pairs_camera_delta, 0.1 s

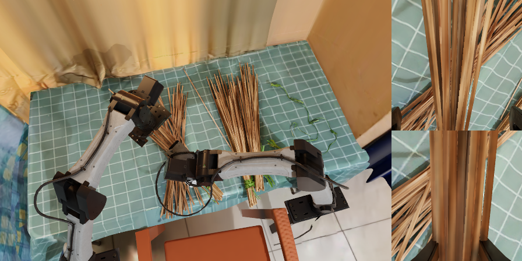R -19 113 981, -18 -5 98, 66 -74 8, 28. L -137 -7 959, 11 22 97, 66 -74 9, 90. Camera 1037, 0 -44 -90

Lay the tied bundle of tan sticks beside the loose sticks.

R: position x=-1 y=-2 z=-1 rotation rx=+0.3 ry=-0.5 rz=+0.3 grip=-28 | L: position x=+0 y=+2 z=+1 rotation rx=-0.7 ry=-0.4 rz=+0.0 grip=-1
